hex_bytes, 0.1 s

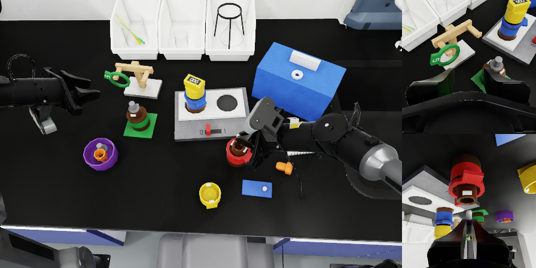R 75 573 303, -63 69 36, -52 -3 -85, 7. L -304 531 430, 60 61 51, 65 0 -76, 41. Camera 697, -4 87 48, 100 4 0

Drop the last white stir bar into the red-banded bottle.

80F8058108028067F5FFF800800800800800800822
